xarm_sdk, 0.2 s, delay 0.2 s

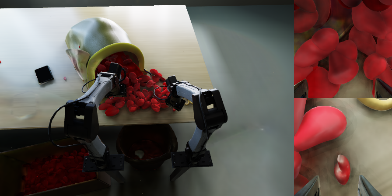R 303 -177 37, 13 -9 -99, -58 -81 0, 42. L 353 163 126, 33 1 -94, 1 -100 -1, 71. Camera -189 17 898, 55 -3 -83, -4 -100 0
right.set_servo_cartesian([303.5, -176.8, 37.0, -179.8, -9.4, -35.8])
right.set_gripper_position(367)
left.set_servo_cartesian([353.3, 162.9, 126.3, -179.7, -19.2, 0.6])
left.set_gripper_position(617)

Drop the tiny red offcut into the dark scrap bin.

right.set_servo_cartesian([302.6, -179.4, 25.4, -180.4, -8.8, -34.6])
right.set_gripper_position(364)
left.set_servo_cartesian([353.3, 162.6, 126.4, -179.7, -19.2, 0.6])
left.set_gripper_position(610)
